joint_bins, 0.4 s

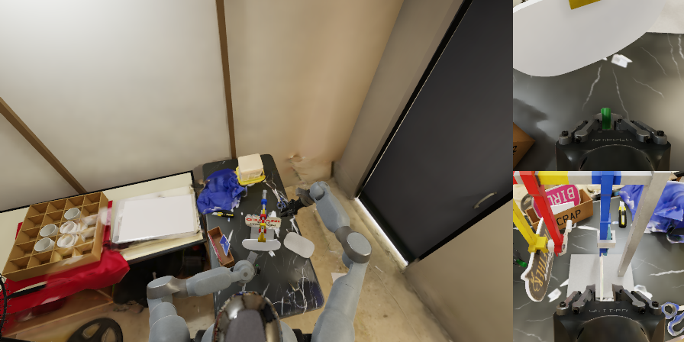R joints 14 60 -60 42 34 -6 -74, 652 -176 230, 5 57 -82, 100 -8 0, 26. L joints 30 -60 46 -103 -97 38 -62, 414 -27 54, 39 -22 -90, -47 -88 1, 15. Camera -47 -12 1398, 66 -1 -75, -1 -100 1

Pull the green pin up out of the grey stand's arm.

128 128 128 128 128 128 128 64 115 125 150 138 122 112 133 0
